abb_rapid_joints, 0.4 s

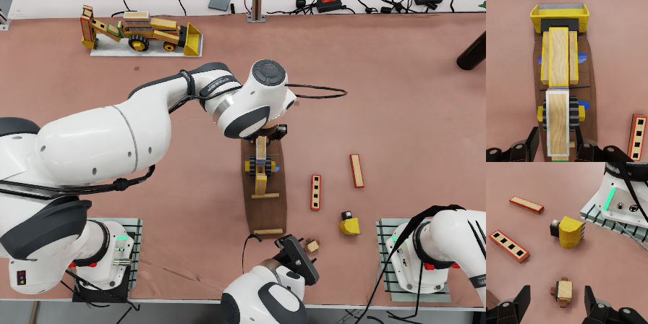R joints -8 -72 99 -115 38 81 122, -27 -141 133, 36 -62 -70, -86 -50 0, 65. L joints -83 17 25 -109 -9 123 -53, 300 -8 210, 0 0 -100, -2 -100 0, 44. Camera -49 27 1057, 31 3 -95, 0 -100 -3
T_ROB_R: MoveAbsJ [-7.8,-72.0,98.5,-115.3,37.7,80.8,121.5], vmax, fine, tool0;
T_ROB_R: g_MoveTo 65.2;
T_ROB_L: MoveAbsJ [-83.3,17.0,25.3,-109.0,-9.1,123.5,-53.5], vmax, fine, tool0;
T_ROB_L: g_MoveTo 44.5;

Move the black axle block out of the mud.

T_ROB_R: MoveAbsJ [-9.8,-73.0,103.3,-115.1,40.8,84.6,123.8], vmax, fine, tool0;
T_ROB_R: g_MoveTo 64.9;
T_ROB_L: MoveAbsJ [-83.2,17.0,25.2,-109.0,-9.1,123.5,-53.5], vmax, fine, tool0;
